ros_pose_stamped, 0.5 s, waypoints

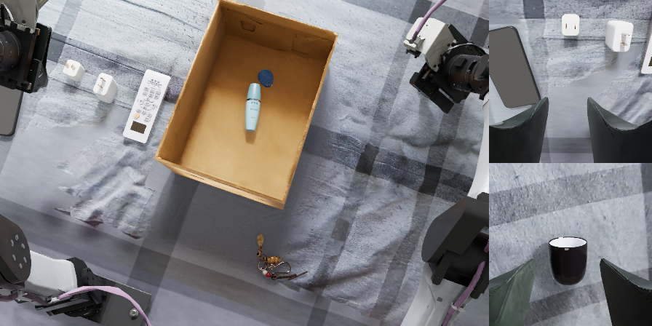R 571 -203 35, 28 48 -83, 95 -24 19, 66. L 305 431 155, 37 -1 -93, 0 -100 1, 40. Camera 140 13 965, 17 6 -98, 33 -94 0
right_pose: {position: {x: 0.5706, y: -0.2026, z: 0.0345}, orientation: {x: -0.737, y: -0.610, z: -0.274, w: 0.099}}
right_gripper: {position: 0.0658}
left_pose: {position: {x: 0.3052, y: 0.4313, z: 0.1553}, orientation: {x: 0.982, y: 0.000, z: 0.191, w: 0.007}}
left_gripper: {position: 0.0397}

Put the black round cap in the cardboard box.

right_pose: {position: {x: 0.5707, y: -0.2024, z: 0.0348}, orientation: {x: -0.737, y: -0.610, z: -0.275, w: 0.099}}
right_gripper: {position: 0.0000}
left_pose: {position: {x: 0.3052, y: 0.4313, z: 0.1554}, orientation: {x: 0.981, y: 0.000, z: 0.191, w: 0.008}}
left_gripper: {position: 0.0402}
